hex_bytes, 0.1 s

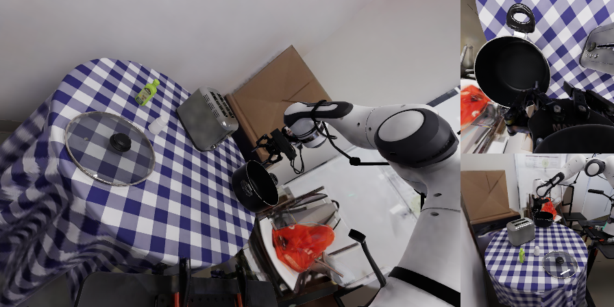R 560 356 726, 1 100 1, -82 0 57, 66. Camera 512, 48 45 76, 69 -73 0

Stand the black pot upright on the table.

8047FE802800800800419
